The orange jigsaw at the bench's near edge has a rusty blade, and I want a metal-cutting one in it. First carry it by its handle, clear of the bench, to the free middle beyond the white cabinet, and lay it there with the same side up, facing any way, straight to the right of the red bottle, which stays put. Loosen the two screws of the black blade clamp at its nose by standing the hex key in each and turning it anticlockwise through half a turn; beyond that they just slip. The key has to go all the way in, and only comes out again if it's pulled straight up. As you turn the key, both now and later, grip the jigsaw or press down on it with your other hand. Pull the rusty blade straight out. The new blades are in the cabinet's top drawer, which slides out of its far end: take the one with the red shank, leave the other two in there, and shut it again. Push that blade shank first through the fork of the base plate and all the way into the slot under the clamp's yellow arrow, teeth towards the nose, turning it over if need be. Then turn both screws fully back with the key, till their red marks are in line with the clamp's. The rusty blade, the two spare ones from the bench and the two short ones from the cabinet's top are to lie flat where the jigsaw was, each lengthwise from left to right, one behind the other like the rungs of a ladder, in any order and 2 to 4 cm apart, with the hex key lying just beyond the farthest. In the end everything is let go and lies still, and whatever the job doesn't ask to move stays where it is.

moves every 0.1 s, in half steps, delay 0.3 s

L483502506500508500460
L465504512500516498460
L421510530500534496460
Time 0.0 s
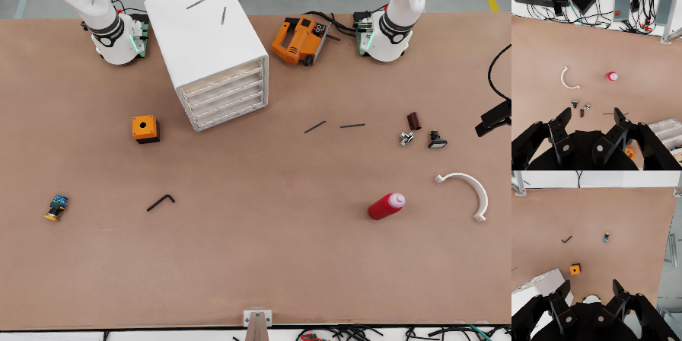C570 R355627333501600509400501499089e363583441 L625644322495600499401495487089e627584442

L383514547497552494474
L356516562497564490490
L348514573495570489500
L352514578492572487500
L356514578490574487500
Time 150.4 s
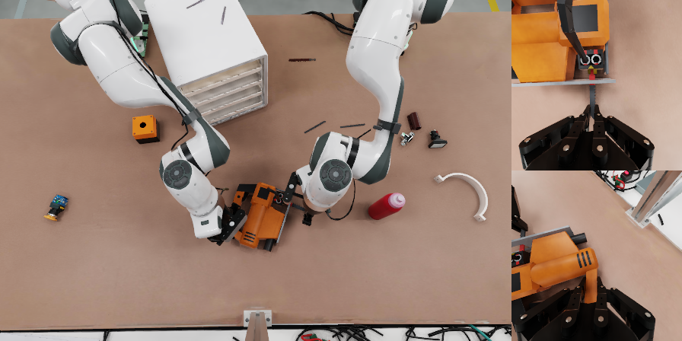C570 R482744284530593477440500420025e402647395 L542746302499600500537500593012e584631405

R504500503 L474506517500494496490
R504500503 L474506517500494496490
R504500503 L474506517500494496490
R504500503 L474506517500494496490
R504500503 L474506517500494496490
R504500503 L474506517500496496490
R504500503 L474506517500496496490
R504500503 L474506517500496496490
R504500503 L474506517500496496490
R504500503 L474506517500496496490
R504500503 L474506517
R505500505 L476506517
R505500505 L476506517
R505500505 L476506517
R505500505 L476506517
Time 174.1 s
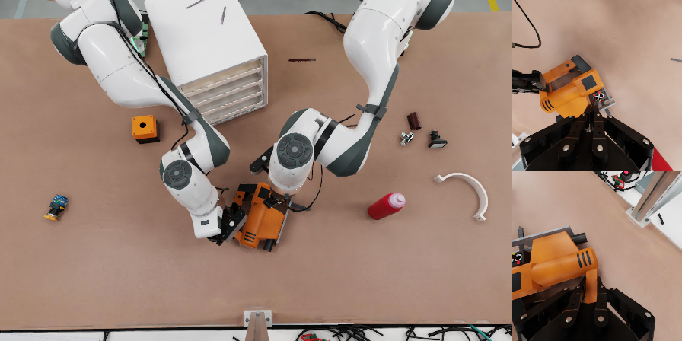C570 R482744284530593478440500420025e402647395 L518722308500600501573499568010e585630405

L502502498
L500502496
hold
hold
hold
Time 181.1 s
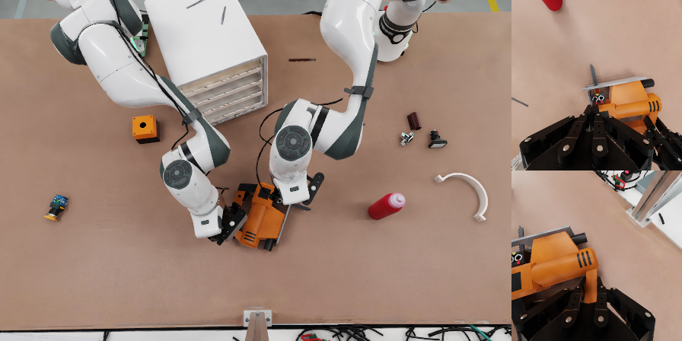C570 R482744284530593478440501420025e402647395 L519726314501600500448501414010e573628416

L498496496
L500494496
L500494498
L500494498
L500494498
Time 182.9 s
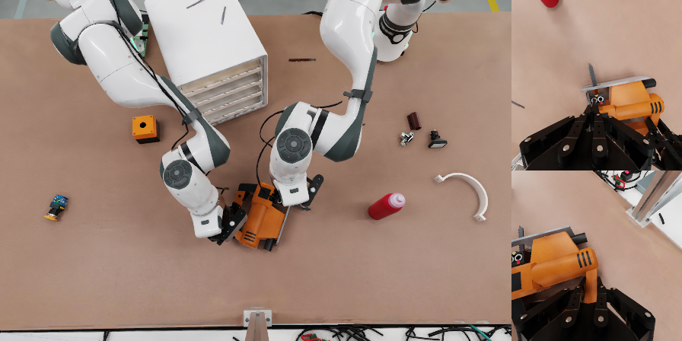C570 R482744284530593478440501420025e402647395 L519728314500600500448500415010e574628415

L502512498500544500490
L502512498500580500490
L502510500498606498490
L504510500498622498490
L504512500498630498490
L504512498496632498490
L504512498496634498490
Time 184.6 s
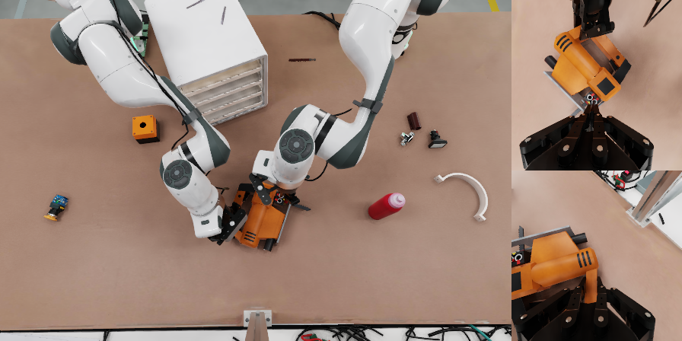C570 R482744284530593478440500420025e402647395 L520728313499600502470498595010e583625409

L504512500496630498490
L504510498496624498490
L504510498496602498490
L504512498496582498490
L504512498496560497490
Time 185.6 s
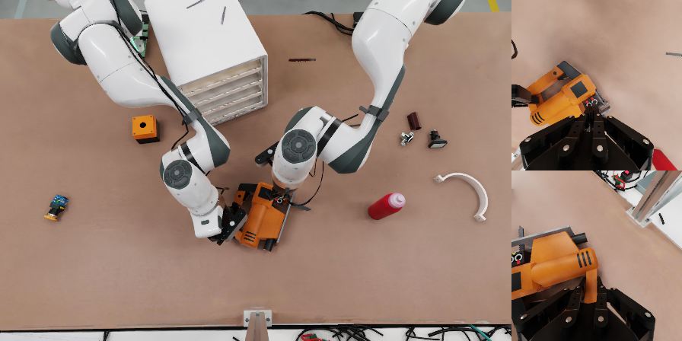C570 R482744284530593478440500420025e402647395 L520728313499600502582500557010e589625405

L504506498498472496490
L504506498498464496490
L504506498498472496490
L504506498498482496490
L504506498498488496490
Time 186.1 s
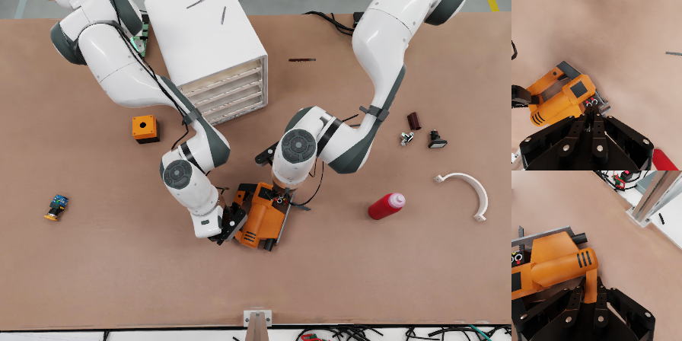C570 R482744284530593478440500420025e402647395 L520728313499600502578500563010e589625405

L504506498498490496490
L504506498498492496490
L504506498498492496490
L504504498498494496490
L504504498498496496490
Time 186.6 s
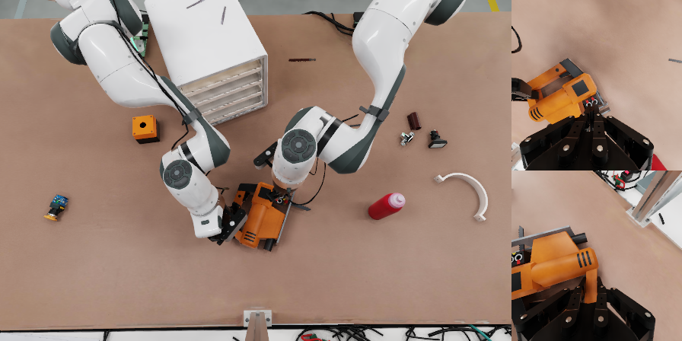C570 R482744284530593478440500420025e402647395 L520728313499600502574500567010e589625405

L504504498
L504504498
L504504498
L504504498
L504504498
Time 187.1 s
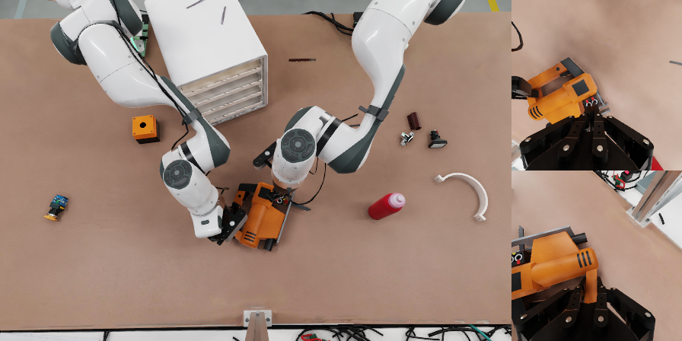C570 R482744284530593478440500420025e402647395 L520728313499600502573500568010e589625405

L504504498
L504504498498500498535
L504504498498500498535
L504504498498500498535
L506504501500500496525
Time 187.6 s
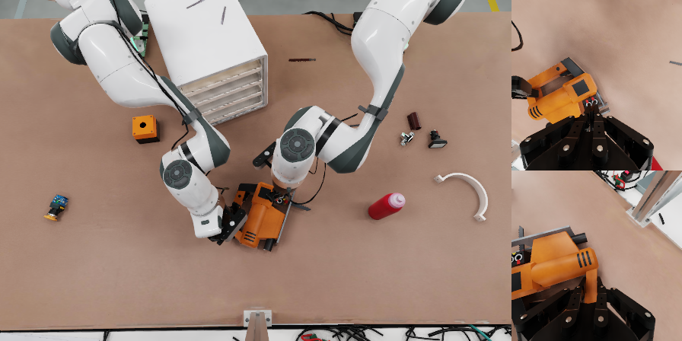C570 R482744284530593478440500420025e402647395 L519728313499600501573499569010e589625405

L507500505500500496513
L504496503
L504494503
L504494503
L504494503
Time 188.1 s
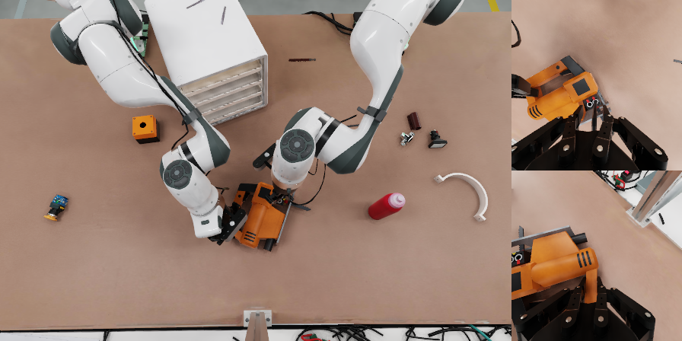C570 R482744284530593478440500420025e402647395 L520729312500600500573500569045e588625405

L504494503
L504494503
L504494503
L504492503
L505490505
L503468506
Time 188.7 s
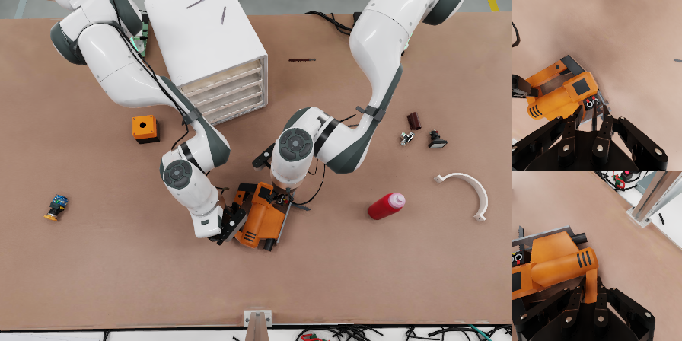C570 R482744284530593478440500420025e402647395 L520729312500600499573500569045e588625405

L502446504502498500500
L505428505499482506500
L505418505495466511500
L508434513492442521500
L510452519491422529500
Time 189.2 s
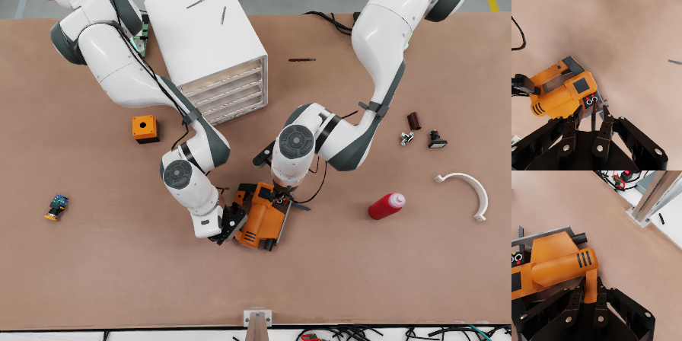C570 R482744284530593478440500420025e402647395 L520723312501600499571500570045e590621407

L515472524490410537500
L520484528493404541500
L520492530495402545500
L520494532500402546500
L518498530502404548500
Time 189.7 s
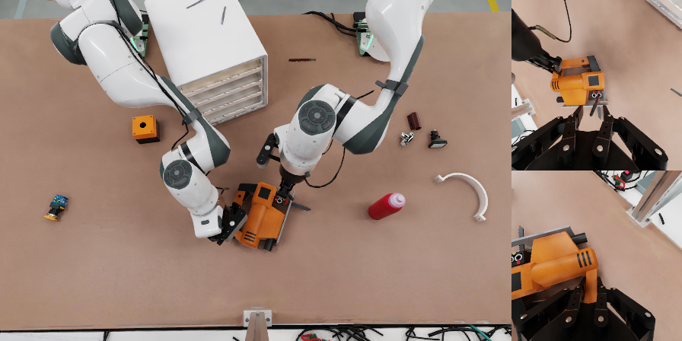C570 R482744284530593478440500420025e402647395 L521713312490599491536513592045e594611413

L517500526504404550500
L515506522506410552500
L514510518508414549500
L507514511507436539500
L498518504506454530500
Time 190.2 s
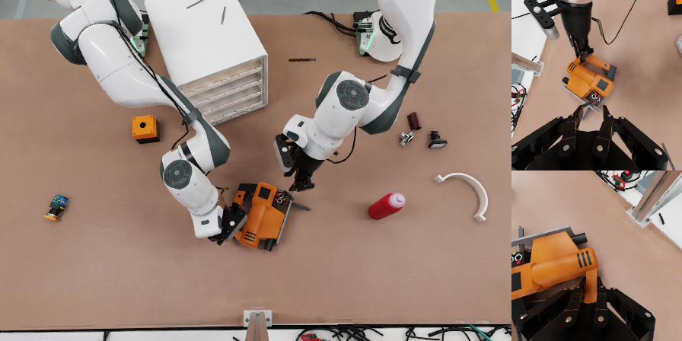C570 R482744284530593478440500420025e402647395 L525713317470592477465512593045e599601421

L489518493502474518500
L486520484499484512500
L479528476499490508500
L474538471499494508500
L468548466499496506500
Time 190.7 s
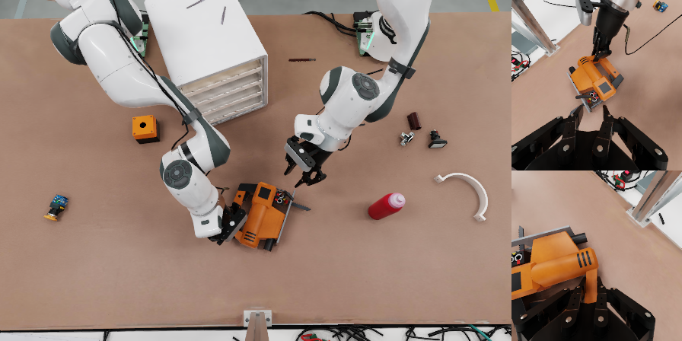C570 R482744284530593478440500420025e402647395 L526717319463588470439502579045e599600422

L461552458499496508500
L458554453497496508500
L456554449497496508500
L460546452497496508500
L466536456497496506500
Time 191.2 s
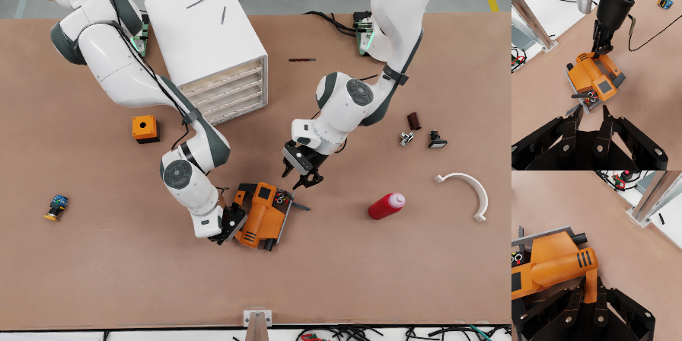C570 R482744284530593478440500420025e402647395 L524724319464588470438501579045e597603419

L471522461497496506500
L476512467497496506500
L478506470497496506500e499522478
L481504474497496506500
L481504474497498506500
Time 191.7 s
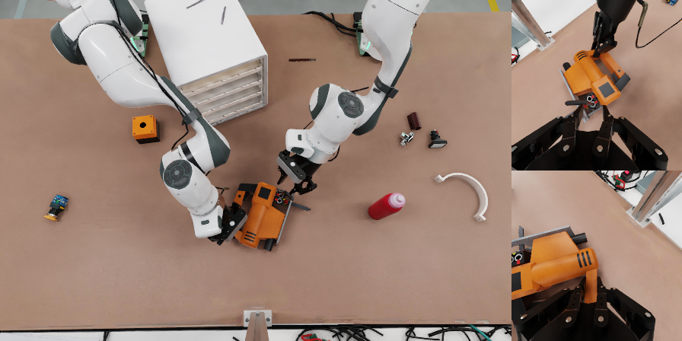C570 R482744284530593478440500420025e402647395 L521730316463588470438501578045e595608415

L485506474497498506500
L489508477
L492508481
L495504489
L496500497
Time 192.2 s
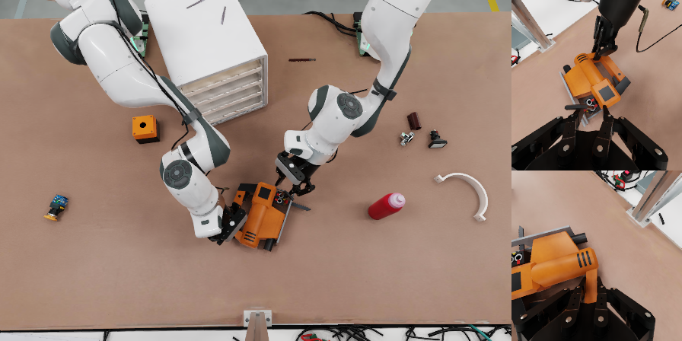C570 R482744284530593478440500420025e402647395 L520730314462587469437500577045e595609414

L498496502
L500494504
L503496506
L503496506
L505496505
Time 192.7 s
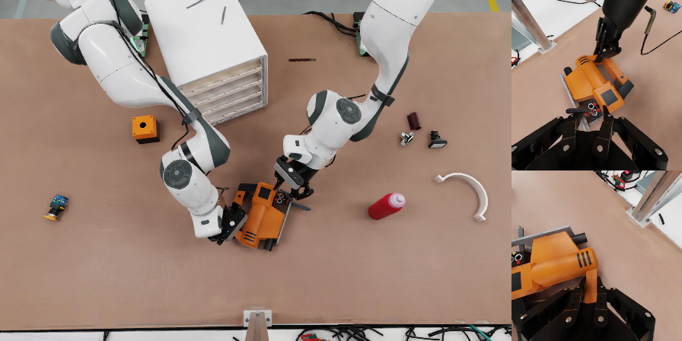C570 R482744284530593478440500420025e402647395 L519731312461586468437499577045e595611412

L505496505
L505496505
L505496505
L505496505
L505498505500500498460
L505500505500500498460
L505502507500500498460
L505502507502500498471
L505502505500500498486
L502502504500500498492
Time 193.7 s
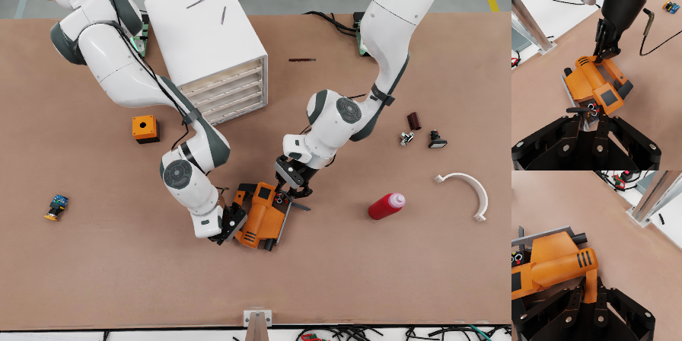C570 R482744284530593478440500420025e402647395 L519730312461586468437500577014e595611412

L502502504500500498492
L502500504502500500492
L502494504
L502486504
L502478504
